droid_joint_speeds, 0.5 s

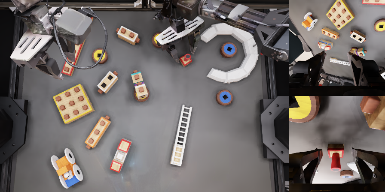R joints -41 44 -19 7 93 19, 241 -136 20, -41 -25 -88, 51 -86 0, 55. L joints 43 -2 9 -28 92 56, 141 179 233, -46 -21 -86, 87 -29 -39, 50. Camera 3 0 712, 14 0 -99, 0 -100 0

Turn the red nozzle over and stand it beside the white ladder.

[0.00, 0.00, 0.00, 0.00, 0.00, 0.00, 0.00, 0.00, 0.00, 0.00, 0.00, 0.00, 0.00, 0.11]
